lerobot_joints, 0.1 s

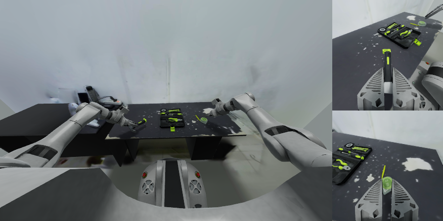R joints -49 -34 -14 -71 8 -57 37, 476 -344 80, 61 22 -76, 35 -94 0, 33. L joints 63 48 13 -87 -9 44 -58, 367 299 76, 46 -45 -77, -70 -71 0, 30. Base. Camera -236 24 615, 84 1 -55, 0 -100 -2
{"right_j1.pos": -49.0, "right_j2.pos": -34.0, "right_j3.pos": -13.8, "right_j4.pos": -71.5, "right_j5.pos": 8.3, "right_j6.pos": -57.2, "right_j7.pos": 37.3, "right_grip.pos": 28, "left_j1.pos": 63.4, "left_j2.pos": 48.3, "left_j3.pos": 13.1, "left_j4.pos": -86.9, "left_j5.pos": -9.3, "left_j6.pos": 44.0, "left_j7.pos": -58.1, "left_grip.pos": 25, "forward.pos": 0.0, "left.pos": 0.0, "turn_left.pos": 0.0}

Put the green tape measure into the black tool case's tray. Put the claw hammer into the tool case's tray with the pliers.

{"right_j1.pos": -49.9, "right_j2.pos": -34.3, "right_j3.pos": -13.4, "right_j4.pos": -72.8, "right_j5.pos": 8.4, "right_j6.pos": -57.4, "right_j7.pos": 37.2, "right_grip.pos": 62, "left_j1.pos": 63.4, "left_j2.pos": 48.3, "left_j3.pos": 13.1, "left_j4.pos": -86.9, "left_j5.pos": -9.3, "left_j6.pos": 43.9, "left_j7.pos": -58.2, "left_grip.pos": 0, "forward.pos": -0.2, "left.pos": -0.2, "turn_left.pos": 0.0}
